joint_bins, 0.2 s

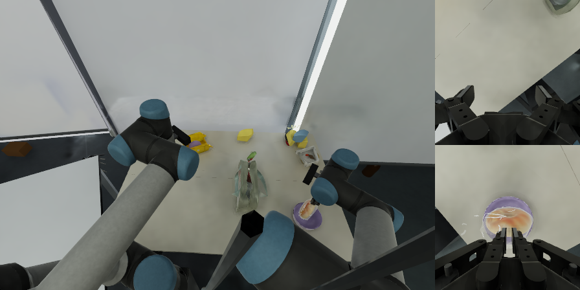R joints -220 -110 138 -118 -90 -96, 318 -339 192, 0 0 -100, 83 -56 0, 8. L joints -203 -116 116 -89 -90 19, 330 254 355, -1 1 -100, -66 -75 1, 85. Camera -106 52 979, 68 4 -73, 5 -100 0

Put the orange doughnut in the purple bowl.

128 133 132 119 128 128 0 128 128 128 128 128 128 255
